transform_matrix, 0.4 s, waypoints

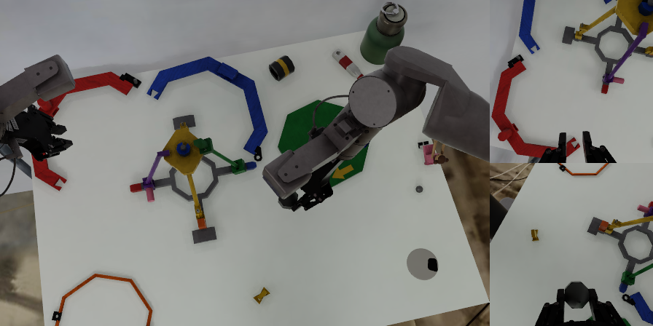R 341 -84 165, -21 45 -87, 91 41 -1, 31. L 513 268 185, 14 -39 -91, -97 -25 -4, 20. Camera 156 33 960, 31 -6 -95, -21 -98 0
right matrix: -0.349 0.913 -0.210 0.341 0.795 0.408 0.450 -0.084 0.496 -0.010 -0.868 0.165; gripper: 0.031
left matrix: 0.217 -0.966 0.138 0.513 -0.883 -0.255 -0.394 0.268 0.416 -0.036 -0.909 0.185; gripper: 0.020

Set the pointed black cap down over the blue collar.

right matrix: -0.252 0.957 -0.145 0.428 0.832 0.290 0.473 0.032 0.495 -0.002 -0.869 0.244; gripper: 0.000
left gripper: 0.021
